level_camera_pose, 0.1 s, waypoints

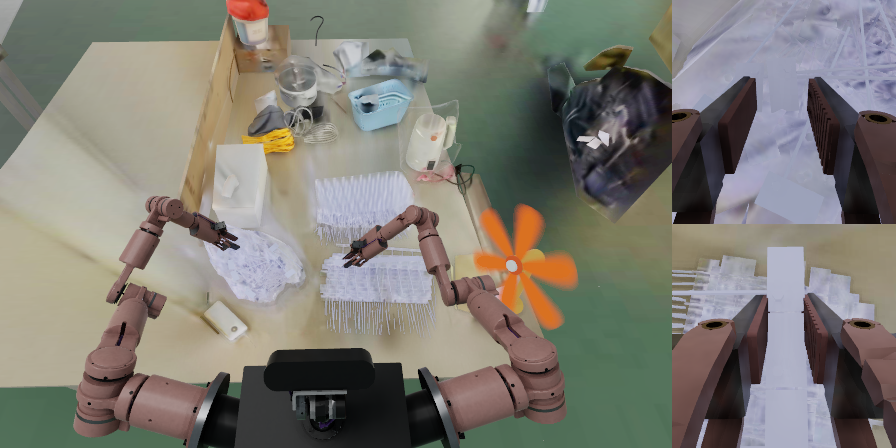R 36 1165 641, -59 81 -5, -8 1 100, 18. L -366 1132 702, 46 87 16, 33 0 -95, 30. Camera 1267, 0 82 57, 100 0 0
R509791410441581495492501600018 L408783425546587516533500405030

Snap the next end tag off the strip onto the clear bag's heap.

R509791410441581495492501600008 L409783426546587516533500405032
